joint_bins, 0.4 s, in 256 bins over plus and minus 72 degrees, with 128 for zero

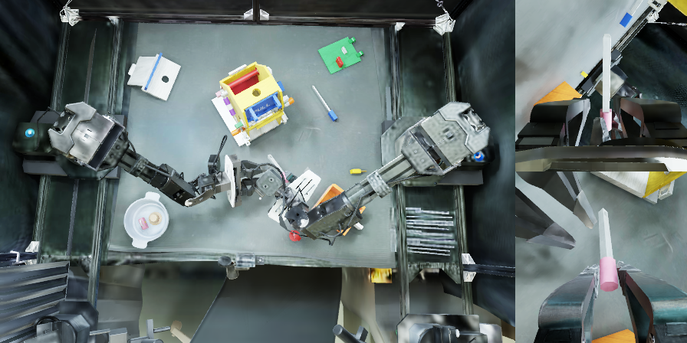R joints 34 18 11 -41 78 86, -99 -87 114, 62 21 -76, 68 -62 39, 14. L joints -26 28 31 -60 -58 -101, -86 -40 92, 34 -90 -27, 66 2 75, 24. Camera -267 -11 1064, 19 0 -98, 2 -100 1

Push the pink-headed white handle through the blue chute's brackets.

128 128 128 128 128 128 0 122 123 134 123 125 128 96
